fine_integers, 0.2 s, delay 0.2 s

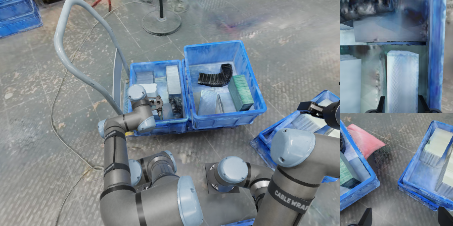R 93 -431 728, 43 -25 -87, -51 -86 0, 88. L 337 165 339, 20 -3 -98, -98 -4 -20, 47. Camera -168 46 1261, 48 -1 -88, -4 -100 -1
9330,-43123,72762,28103,-7677,7474,8754,33706,16498,33855,-21680,20895,-2508,4709

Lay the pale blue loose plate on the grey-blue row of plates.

9316,-43128,72737,28106,-7675,7472,8760,33345,16479,36014,-21671,20890,-2515,4713
